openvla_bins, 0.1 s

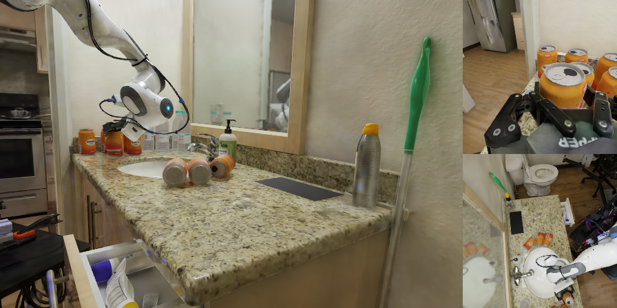R -487 -95 1173, -79 17 59, 58 -8 81, 65. Camera 211, 3 -99 -15

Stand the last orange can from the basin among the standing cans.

128 132 129 128 128 128 79
